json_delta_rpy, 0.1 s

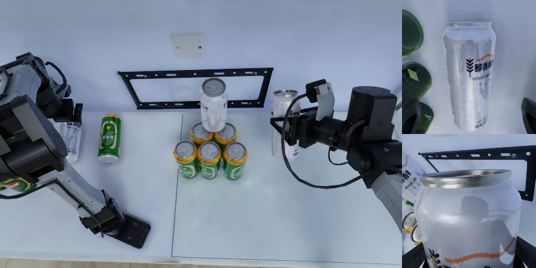R 360 -43 258, 34 80 -49, 75 -54 -37, 67. L 203 592 107, -8 16 -98, 47 -87 -18, 98. Camera -1 3 787, 42 21 -88, 37 -93 -5

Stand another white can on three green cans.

{"right": {"position": {"x": -7.0, "y": 6.1, "z": 10.9}, "rotation": {"roll": 2.1, "pitch": -3.2, "yaw": 1.4}, "grip": 0.26}}
